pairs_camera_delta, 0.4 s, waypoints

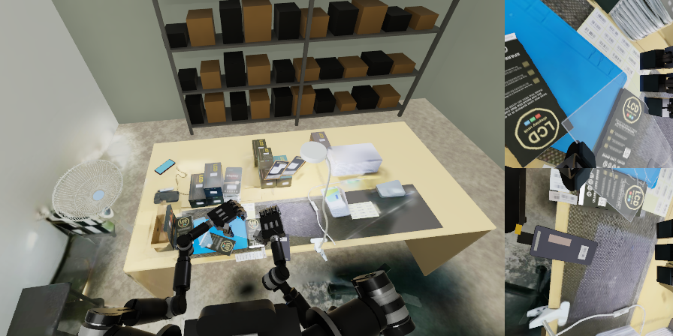R 85 343 1261, 24 70 68, -49 69 -53, 114, tips -110 -43 144, -160 -172 130, -135 -194 130, -108 -213 122. L -101 331 1342, 2 71 71, 21 -70 69, 87, tips -109 49 141, -143 153 135, -114 169 135, -88 187 129. Camera 1317, -3 -68 -73

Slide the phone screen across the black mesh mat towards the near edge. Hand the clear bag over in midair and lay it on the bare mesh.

R: position x=-28 y=-8 z=+6 rotation rx=-0.9 ry=+0.1 rz=+0.6 grip=-1 thumb thumb_x=+0 thumb_y=-1 thumb_z=+0 | L: position x=+0 y=+0 z=+0 rotation rx=-0.4 ry=-0.1 rz=-0.7 grip=-1 thumb thumb_x=+0 thumb_y=+0 thumb_z=+0 index index_x=+0 index_y=+0 index_z=+0 ring ring_x=+0 ring_y=+0 ring_z=+0
